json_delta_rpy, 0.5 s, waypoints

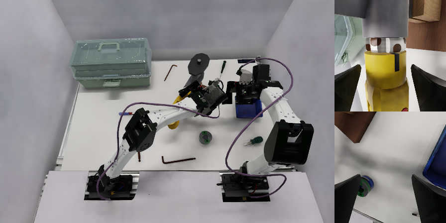R 347 -268 142, 47 38 -80, 16 -93 -34, 81. L 371 -52 156, 84 19 -51, -32 -59 -74, 81. Camera -167 25 946, 50 2 -87, -1 -100 -2

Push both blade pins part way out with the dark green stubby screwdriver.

{"right": {"position": {"x": 0.1, "y": 0.0, "z": 0.1}}, "left": {"position": {"x": -1.2, "y": -0.4, "z": -0.6}, "rotation": {"roll": -0.6, "pitch": -0.1, "yaw": -0.2}, "grip": 0.70}}
